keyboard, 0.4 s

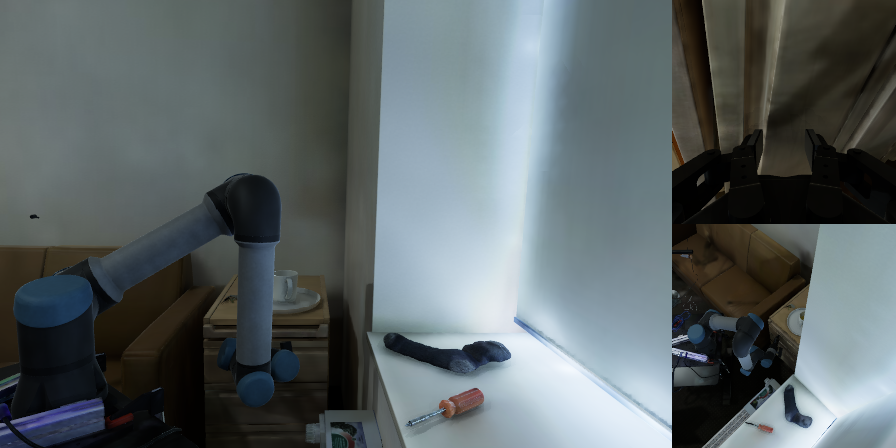R -253 588 1233, -47 34 81, 18 94 -29, 38. Camera 670, 0 13 99, 100 -2 0

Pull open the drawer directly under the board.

> a1 w2
